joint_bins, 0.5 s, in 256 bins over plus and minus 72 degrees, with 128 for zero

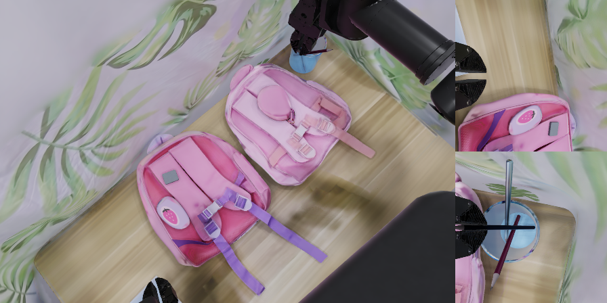R joints -21 -40 10 -68 -126 17 -81, 430 -471 118, 1 -5 -100, -98 -18 0, 5. L joints 34 50 -24 -131 43 23 35, 255 184 125, 65 -16 -75, -24 -97 0, 9. Camera 177 48 987, 21 -20 -96, -70 -71 0

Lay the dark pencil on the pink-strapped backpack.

134 111 139 88 107 98 113 0 128 128 128 128 128 128 128 18
